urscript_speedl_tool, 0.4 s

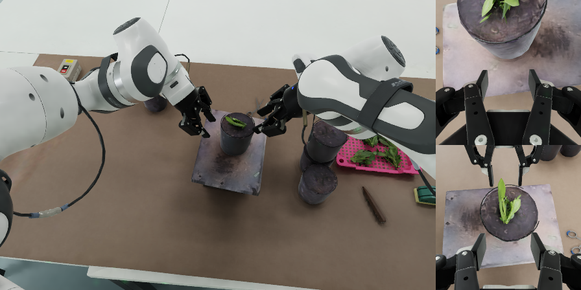R 102 637 489, -59 79 16, 28 1 96, 56. L -31 705 522, 47 87 -13, -29 1 -96, 55. Camera 864, -1 84 55, 100 1 0

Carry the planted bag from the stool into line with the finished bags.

speedl(in_tool([-0.043, -0.001, 0.068, 0.00, 0.05, 0.01]), a=5) # right
rq_move(92) # right
speedl(in_tool([0.011, 0.000, 0.014, 0.00, 0.00, 0.00]), a=5) # left
rq_move(93) # left
